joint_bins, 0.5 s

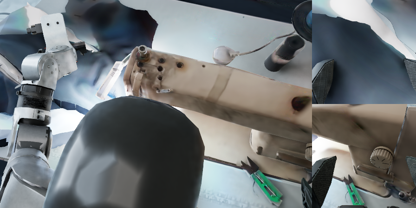R joints 23 -20 -69 -36 31 42 74, 162 -280 195, 88 37 -28, 38 -93 -5, 82. L joints -37 33 9 17 -53 58 43, 364 309 43, 53 39 -75, 52 -85 -8, 82. Camera -6 -28 763, 37 10 -92, 26 -97 0

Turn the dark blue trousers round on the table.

128 128 128 128 128 128 128 255 146 171 102 115 128 136 54 255
